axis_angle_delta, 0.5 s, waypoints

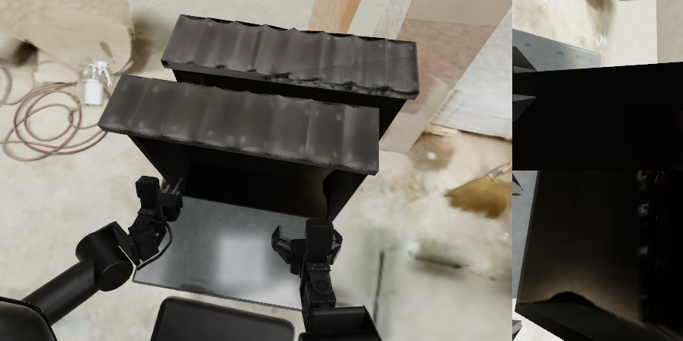R 354 -222 167, 79 15 -60, 16 -99 -3, 107. L 440 142 63, 87 1 -50, 2 -100 1, 17. Camera 176 -171 872, 39 11 -92, 18 -98 -4

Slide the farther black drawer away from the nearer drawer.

right position: 0.0 0.1 0.0; rotation: -0.27 0.19 0.94 0.2
left position: -4.6 7.8 0.0; rotation: 0.10 0.00 1.00 4.6; gripper: 0.0
